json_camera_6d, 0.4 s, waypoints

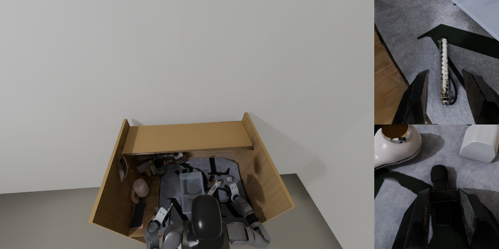R 300 475 1049, -20 -9 98, 96 -21 18, 28. L -134 558 912, 32 -2 95, 86 42 -28, 35. Camera 1111, -2 -69 -72
{"right": {"position": [0.300, 0.475, 1.049], "rotation": [-0.192, -0.973, -0.127, 0.961, -0.212, 0.177], "gripper": 0.028}, "left": {"position": [-0.134, 0.558, 0.912], "rotation": [0.396, -0.905, -0.154, 0.860, 0.425, -0.282], "gripper": 0.035}}

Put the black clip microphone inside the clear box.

{"right": {"position": [0.294, 0.476, 1.040], "rotation": [-0.207, -0.969, -0.138, 0.953, -0.231, 0.195], "gripper": 0.000}, "left": {"position": [-0.134, 0.558, 0.912], "rotation": [0.396, -0.905, -0.155, 0.860, 0.424, -0.283], "gripper": 0.036}}
